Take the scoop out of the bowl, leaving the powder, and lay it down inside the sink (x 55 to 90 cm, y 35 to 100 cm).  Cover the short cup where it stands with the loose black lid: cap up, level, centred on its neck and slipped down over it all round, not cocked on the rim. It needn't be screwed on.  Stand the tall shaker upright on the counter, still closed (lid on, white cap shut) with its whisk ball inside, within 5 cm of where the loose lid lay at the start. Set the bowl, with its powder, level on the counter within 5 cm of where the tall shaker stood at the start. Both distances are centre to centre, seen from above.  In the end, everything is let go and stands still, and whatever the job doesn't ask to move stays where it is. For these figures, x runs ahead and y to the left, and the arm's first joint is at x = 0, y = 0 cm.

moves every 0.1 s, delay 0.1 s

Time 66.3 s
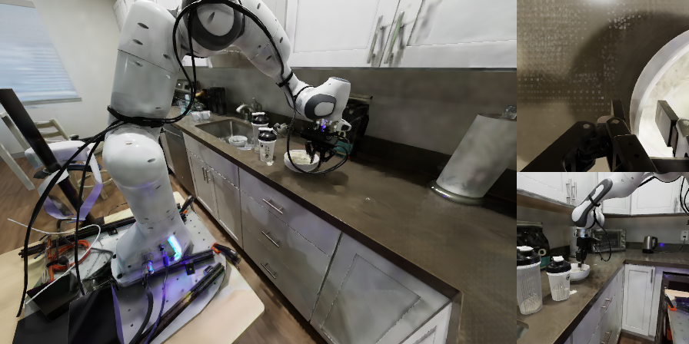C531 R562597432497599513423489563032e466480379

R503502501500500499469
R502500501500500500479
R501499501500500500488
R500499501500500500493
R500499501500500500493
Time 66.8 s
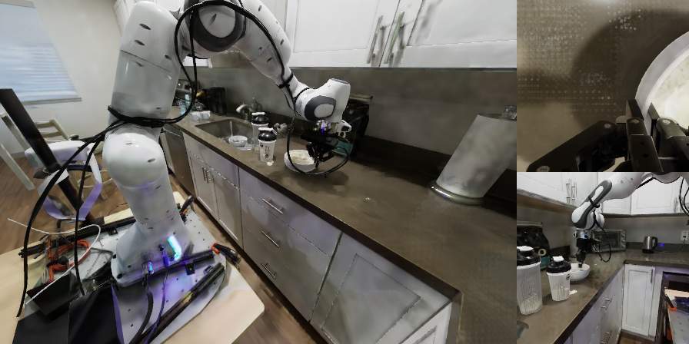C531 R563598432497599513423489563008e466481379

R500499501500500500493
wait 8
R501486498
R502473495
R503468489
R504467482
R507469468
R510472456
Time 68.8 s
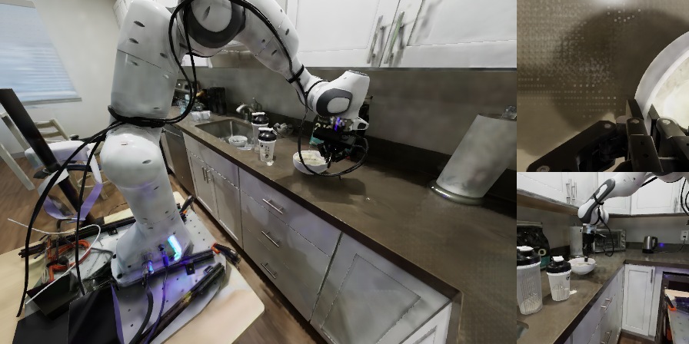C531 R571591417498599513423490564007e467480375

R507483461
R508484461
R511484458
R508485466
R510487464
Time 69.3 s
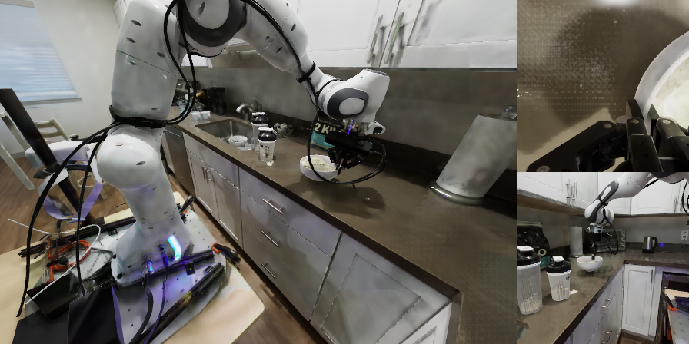C531 R576590402497599513423490563007e469480370

R511488463
R514489459
R511490466
R512490464
R513490463
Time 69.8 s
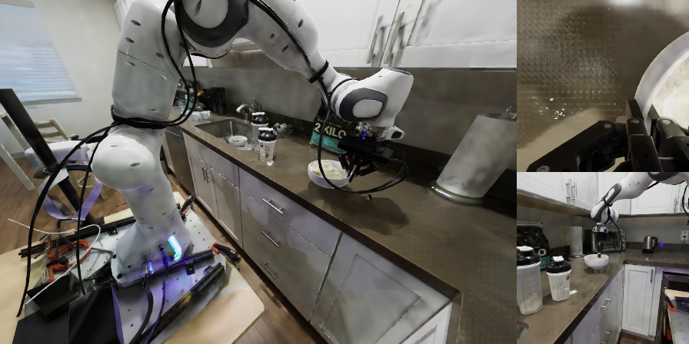C531 R581590389497599513423490563007e472481367

R515489459
R512489467
R513489464502500502493
R514489463502500502493
R516489459502499502493
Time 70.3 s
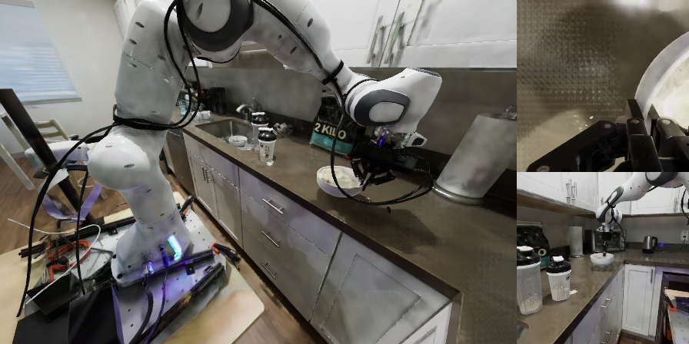C531 R586590375497599513423489563007e475483363

R514490466
R514492466
R513494469
R511494473
R508496479
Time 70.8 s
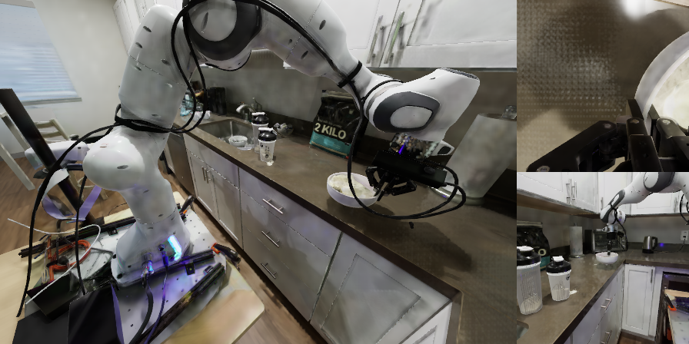C531 R592590362496599514423489563007e480487360

R505497484
R502501491
R500503495
R499501496
R500500497
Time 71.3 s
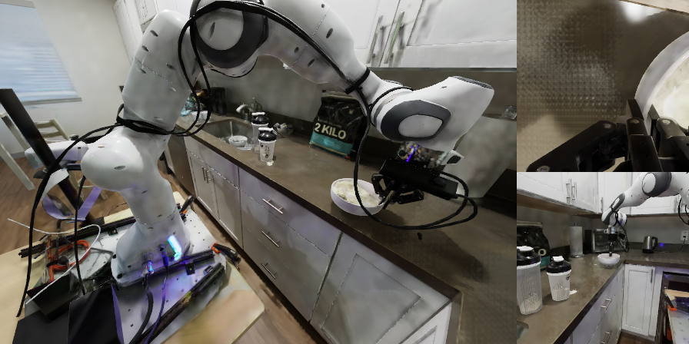C531 R593594358495599514423488563007e483490358

R501499497
R502498496
R502499496
R502499496
R502499496
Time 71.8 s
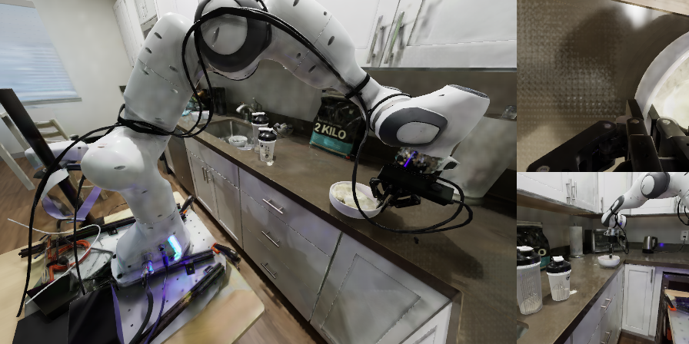C531 R593597358494599514423487562007e484491358

R502499496
R502499496
R502499496
R502499496
R502498497
R501498497
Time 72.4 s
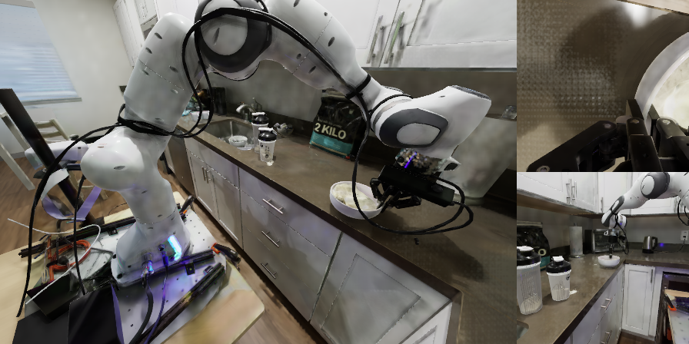C531 R593598358495599515423487562007e484491358

R500498498
R499498499
R499498500
R499498500
R499498500
R499498500
R499498500
R499498500
R499498500
R499498500
R499498500500500500526
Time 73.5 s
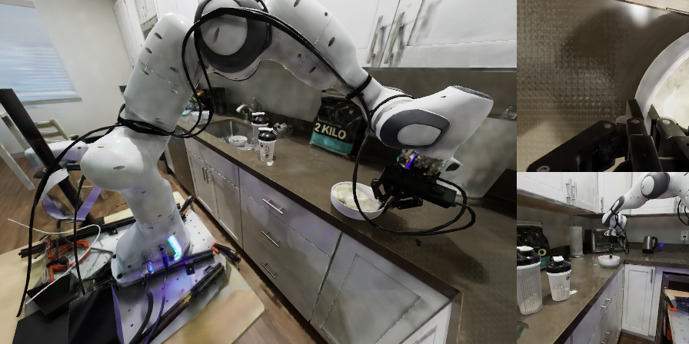C531 R594598357495599515423487562007e484491358

R499498500500500500526
R499498500500500500525
R497502501500500501517
R496506501500500502508
R495508501
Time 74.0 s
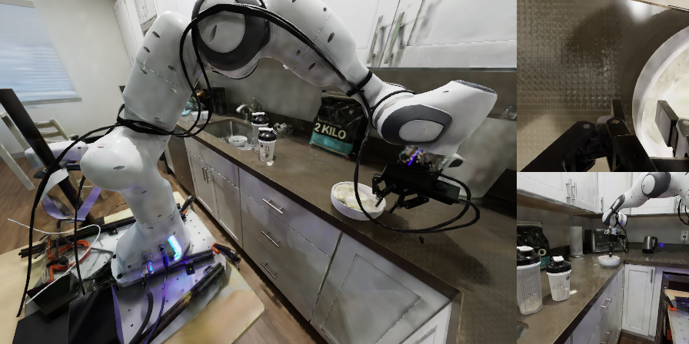C531 R594595357497599515423488562034e483491358

R496508500
R497507500
R499505500
R501503501
hold
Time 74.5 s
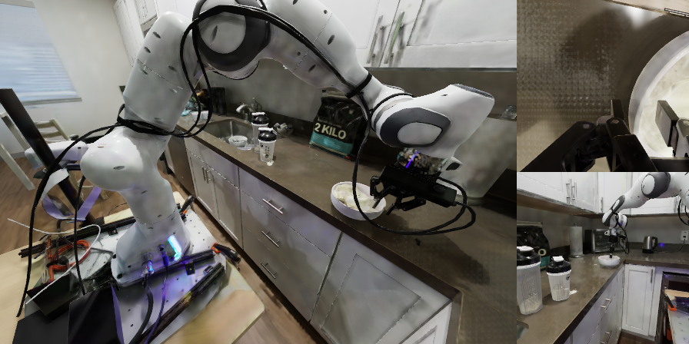C531 R593597357495599515423487562034e484491358

hold
R501480500500500500505
R501460500500500500505
R494443499500500499528
R486432497499501499524
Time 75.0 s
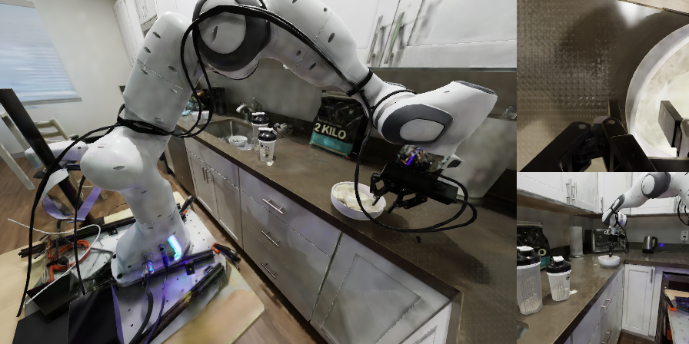C531 R593593358495599516423486562040e483490358

R476430495499502500540
R468432494498502500538
R472453494498502501530
R477474495497502501521
R484491496497502501513
